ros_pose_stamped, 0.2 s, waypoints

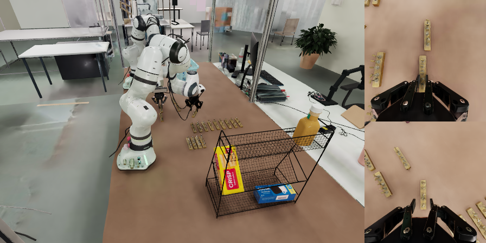R 417 -107 54, 13 22 -97, 86 -52 0, 46. L 165 62 17, 0 -29 -96, -100 -2 1, 22. Camera 41 -1402 865, 17 81 -57, 98 -21 0
right_pose: {position: {x: 0.4166, y: -0.1067, z: 0.0545}, orientation: {x: -0.864, y: -0.488, z: -0.111, w: 0.063}}
right_gripper: {position: 0.0460}
left_pose: {position: {x: 0.1648, y: 0.0617, z: 0.0167}, orientation: {x: 0.706, y: -0.694, z: 0.101, w: 0.104}}
left_gripper: {position: 0.0220}

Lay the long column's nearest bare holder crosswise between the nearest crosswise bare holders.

right_pose: {position: {x: 0.4176, y: -0.1056, z: 0.0540}, orientation: {x: -0.864, y: -0.488, z: -0.109, w: 0.062}}
right_gripper: {position: 0.0464}
left_pose: {position: {x: 0.1665, y: 0.0612, z: 0.0181}, orientation: {x: 0.705, y: -0.694, z: 0.102, w: 0.102}}
left_gripper: {position: 0.0000}
